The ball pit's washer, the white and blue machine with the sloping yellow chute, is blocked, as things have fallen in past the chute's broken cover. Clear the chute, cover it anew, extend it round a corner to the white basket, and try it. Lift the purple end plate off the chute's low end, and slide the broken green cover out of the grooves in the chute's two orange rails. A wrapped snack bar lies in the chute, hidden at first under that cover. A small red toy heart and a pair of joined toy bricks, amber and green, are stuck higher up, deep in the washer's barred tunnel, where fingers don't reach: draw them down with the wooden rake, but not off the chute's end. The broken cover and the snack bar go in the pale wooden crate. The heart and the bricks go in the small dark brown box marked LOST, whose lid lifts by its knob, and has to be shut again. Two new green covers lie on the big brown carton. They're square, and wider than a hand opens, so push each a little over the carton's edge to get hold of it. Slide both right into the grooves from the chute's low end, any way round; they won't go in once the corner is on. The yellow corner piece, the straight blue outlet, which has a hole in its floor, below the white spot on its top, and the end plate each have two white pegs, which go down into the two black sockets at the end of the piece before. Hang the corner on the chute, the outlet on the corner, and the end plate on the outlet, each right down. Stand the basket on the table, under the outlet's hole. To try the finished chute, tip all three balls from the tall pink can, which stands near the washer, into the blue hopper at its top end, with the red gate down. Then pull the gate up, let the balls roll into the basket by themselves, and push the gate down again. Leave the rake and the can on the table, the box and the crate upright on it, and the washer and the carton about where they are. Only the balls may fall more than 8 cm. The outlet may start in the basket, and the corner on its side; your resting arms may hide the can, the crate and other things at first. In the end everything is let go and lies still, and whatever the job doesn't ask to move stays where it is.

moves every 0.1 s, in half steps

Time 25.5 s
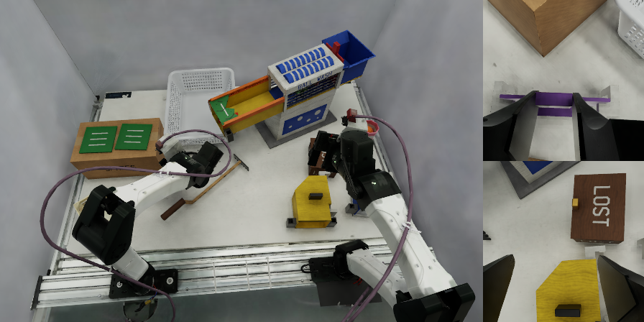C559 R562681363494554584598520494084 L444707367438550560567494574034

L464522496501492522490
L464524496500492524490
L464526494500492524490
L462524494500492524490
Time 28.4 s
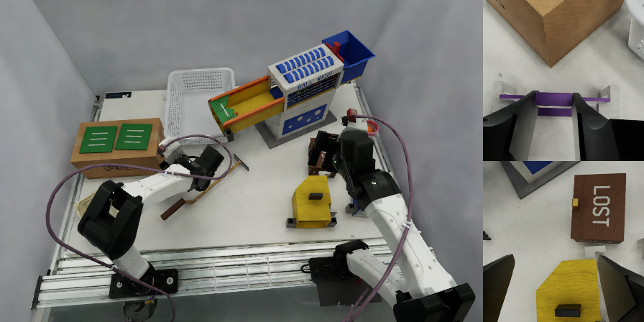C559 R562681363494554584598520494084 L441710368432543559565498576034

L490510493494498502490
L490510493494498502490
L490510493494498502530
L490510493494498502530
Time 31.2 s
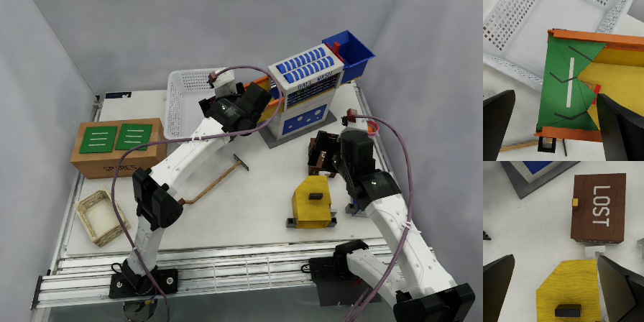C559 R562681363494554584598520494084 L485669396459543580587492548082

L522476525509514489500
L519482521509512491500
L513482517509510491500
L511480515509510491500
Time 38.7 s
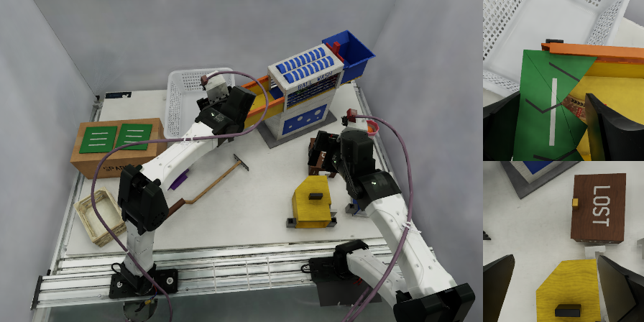C559 R562681363494554584598520494084 L479677402466543584589487543059

L444506474
L451506479
L471504488
L478502493
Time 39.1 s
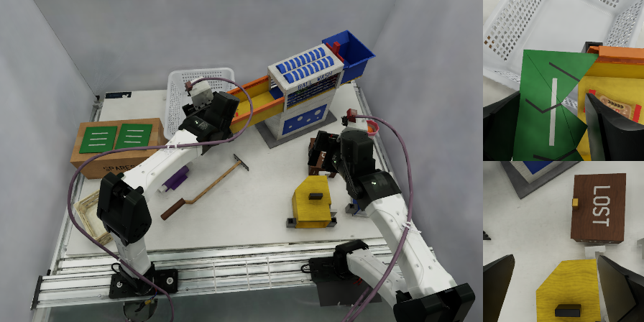C559 R562681363494554584598520494084 L471677397466543583589487544059

L482502495
L480506493
L480502493
L486500497
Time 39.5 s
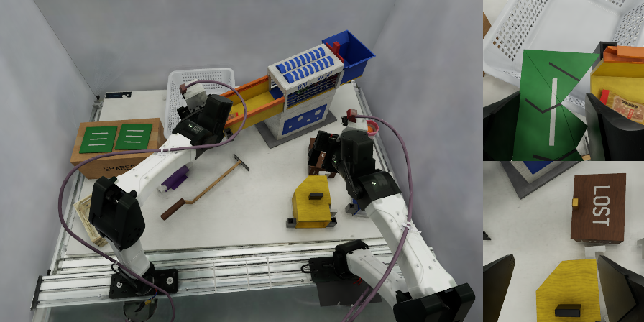C559 R562681363494554584598520494084 L467678396466543584589487543059

L490500499
L492502499
L490504497
L488502497
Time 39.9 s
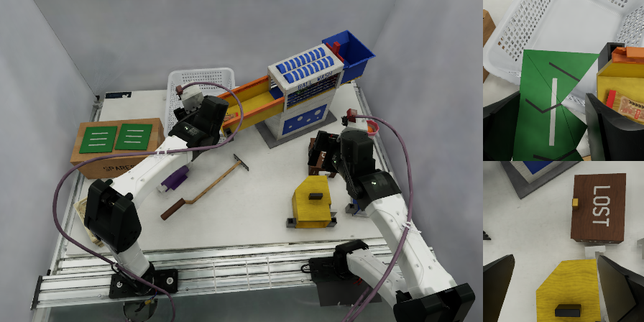C559 R562681363494554584598520494084 L465678395466543584589487543059

L492500499
hold
L502500504
L504504504
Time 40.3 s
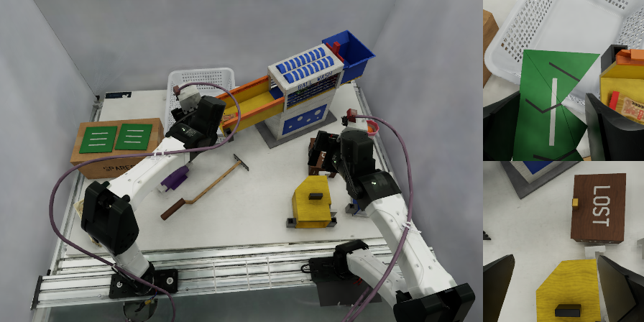C559 R562681363494554584598520494084 L464678394467543584589486543059

L504504504
L502504502
L502504502
L502504502
L502504502
L502504502
L502504502
L502504502
L502504502
L502504502
L502504502
L502506502
L502506502
L502504502
L502504502
L502506502
L500506502
L502504502
L502506502
L502506500
L502506502
L479508491498500502500
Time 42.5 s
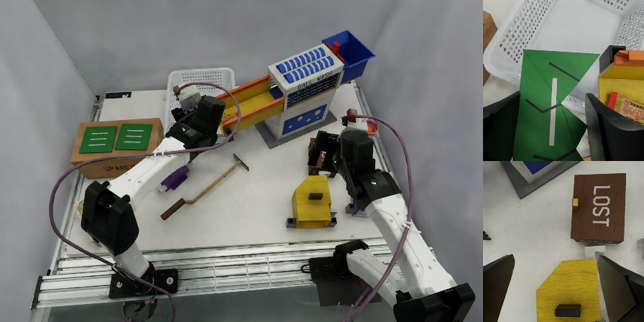C559 R562681363494554584598520494084 L464678395467542584589486542059

L457510479496500504500
L434514462490500503500
L423504453488500503500
L423498449488502501500
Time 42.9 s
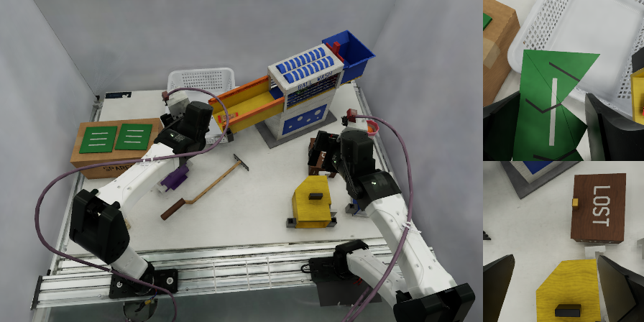C559 R562681363494554584598520494084 L456680391465545582589489544059

L428510441482502505500
L432526436476504506500
L434536432469504508500
L453534447474506506500
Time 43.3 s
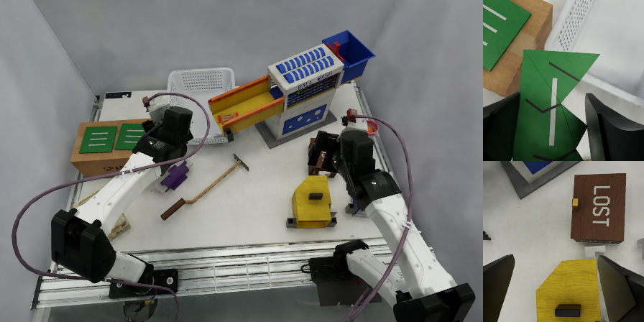C559 R562681363494554584598520494084 L443681382464550579589492545059

L453534445474504504500
L452536441472504504500
L442540430468504504500
L454532441474502504500
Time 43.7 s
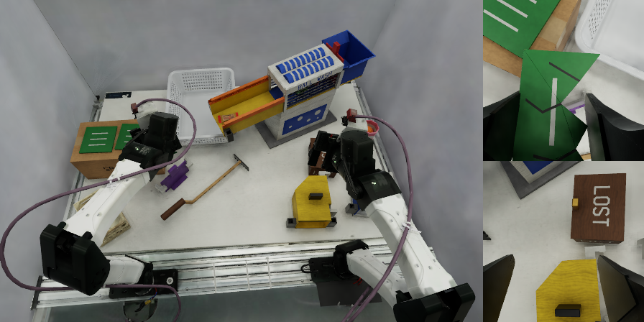C559 R562681363494554584598520494084 L434684374464558573589498546059

L456532439472502502500
L456536437470504502500
L444544428466502502500
L456538439472502502500
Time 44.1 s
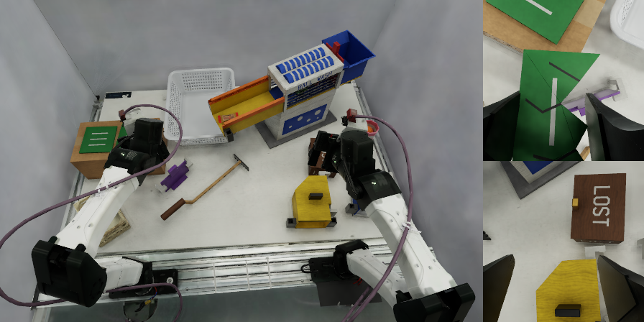C559 R562681363494554584598520494084 L426687367463564567588503547059

L456534439472502500500
L454534437470504500500
L440540430466502500500
L456534441470502500500
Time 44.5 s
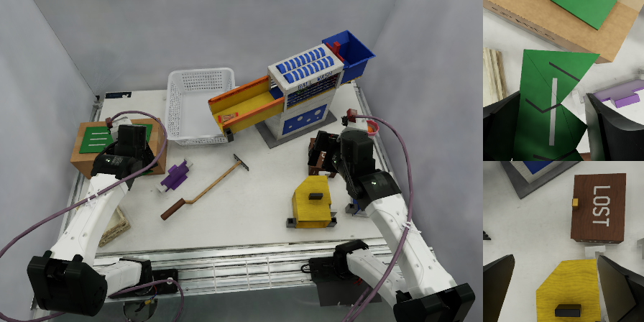C559 R562681363494554584598520494084 L417690359462571559587507548059

L457532443470502498500
L454532443470504498500
L438536436466502498500
L453530445472502498500
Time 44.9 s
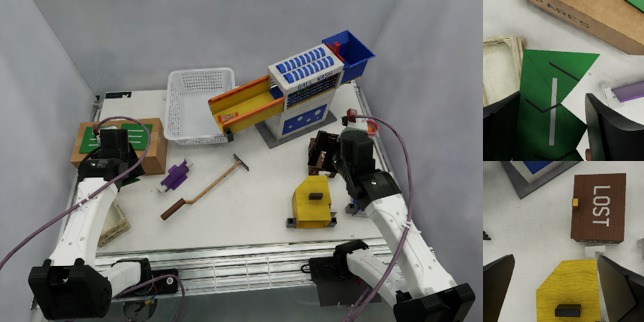C559 R562681363494554584598520494084 L408693352460576551586512550059

L455526449472504498500
L453524451472506496500
L435526444470504498500
L451522453476504498500
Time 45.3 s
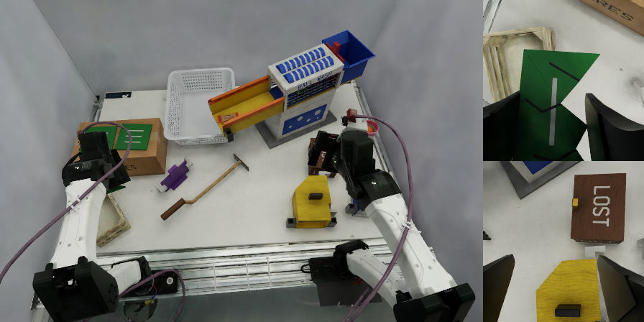C559 R562681363494554584598520494084 L398694346459581543585516551059

L455522455476508498500
L453526457476508498500
L443526452474506498500
L454526459478506497500
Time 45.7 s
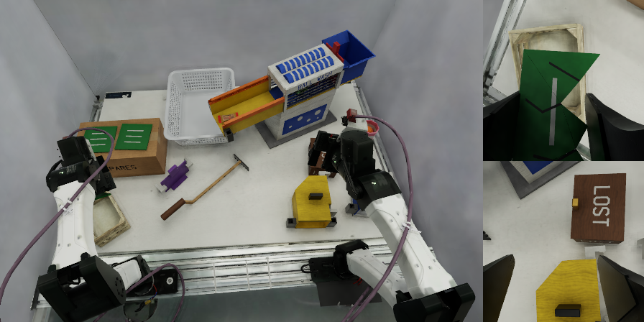C559 R562681363494554584598520494084 L388695340457582537584521551059

L468532468478508497500
L478538475480510495500
L477542477482508495500
L479538481484506495500
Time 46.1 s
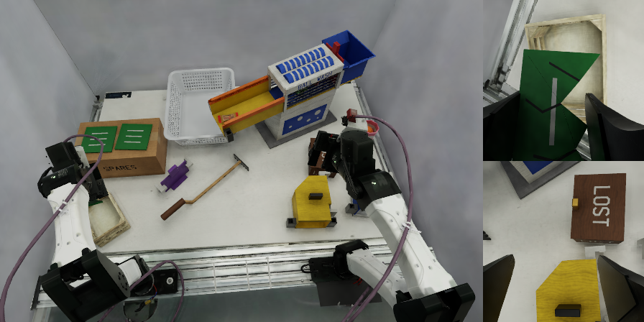C559 R562681363494554584598520494084 L383698335458585532585524548059

L481532491488506495500
L486524497492506496500
L492528499492504496500
L496530500494504496500
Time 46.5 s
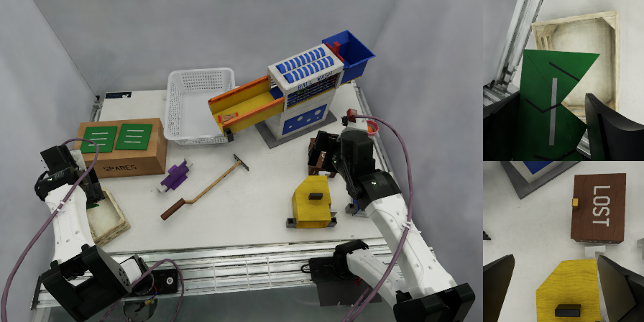C559 R562681363494554584598520494084 L381700333458585531585525546059

L498532500494502496500
L498534500494502496500
L498528502496502496500
L498522504496502496500
